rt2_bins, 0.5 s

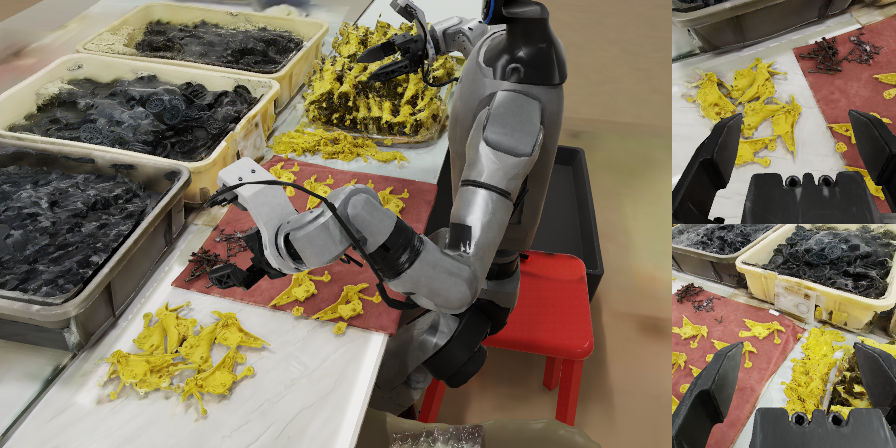R 239 -272 183, 87 39 -30, 39 -92 -5, 84. L 302 267 156, 70 -36 -62, -42 -91 6, 84. Camera 51 863 687, 17 -78 -60, -98 -21 0

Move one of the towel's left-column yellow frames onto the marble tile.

0 126 159 117 114 145 161 0 112 102 96 143 141 75 164
